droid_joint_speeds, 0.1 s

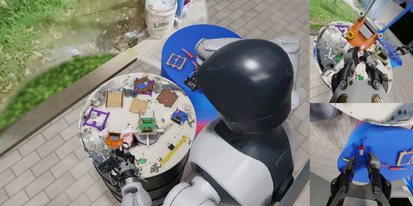R joints 4 -20 -7 -104 -20 -51 73, 378 -350 70, 0 0 -100, 100 -3 0, 32. L joints 99 -21 -55 -124 10 4 29, 374 197 122, 87 -47 -13, -33 -77 56, 11. Camera -13 398 1192, 36 -37 -86, -72 -70 0

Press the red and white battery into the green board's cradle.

[-0.22, -0.06, -0.02, 0.10, -0.35, 0.05, -0.31, 0.72, 0.00, 0.00, 0.00, 0.00, 0.00, 0.00, 0.00, 1.00]
